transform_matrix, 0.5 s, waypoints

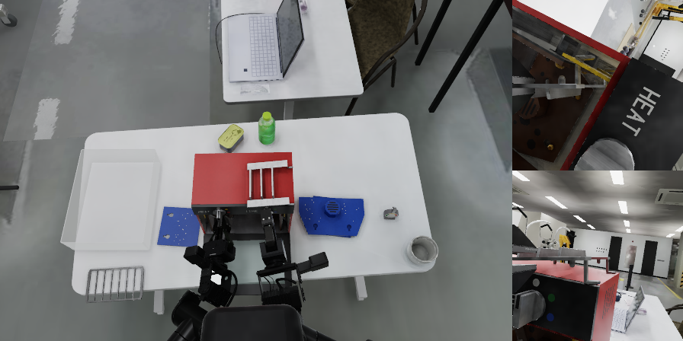R 429 -47 312, 99 12 -2, 0 -15 -99, 12. L 479 82 150, 98 -12 -14, -3 -87 49, 4. Camera 49 -25 1329, 45 0 -89, -5 -100 -2
right matrix: 0.120 -0.003 0.993 0.429 -0.982 -0.147 0.118 -0.047 0.145 -0.989 -0.021 0.312; gripper: 0.012
left matrix: 0.182 -0.032 0.983 0.479 0.476 -0.872 -0.117 0.082 0.860 0.489 -0.143 0.150; gripper: 0.004

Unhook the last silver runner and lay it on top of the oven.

right matrix: 0.121 -0.004 0.993 0.429 -0.982 -0.147 0.119 -0.047 0.146 -0.989 -0.021 0.312; gripper: 0.011
left matrix: 0.190 -0.037 0.981 0.480 0.615 -0.775 -0.148 0.074 0.765 0.631 -0.124 0.161; gripper: 0.000
